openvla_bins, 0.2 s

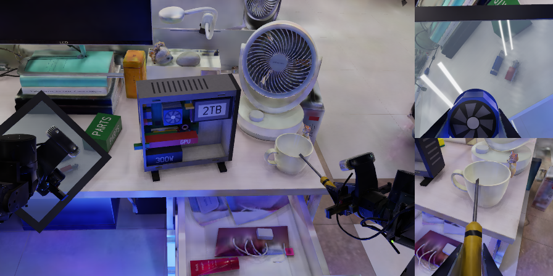R 284 112 851, -41 -22 88, 90 -24 36, 18. L -363 50 826, -19 -21 96, 65 71 28, 44. Camera 699, 5 -77 -64

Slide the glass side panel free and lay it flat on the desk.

128 128 128 128 128 128 0 113 127 132 122 126 117 0
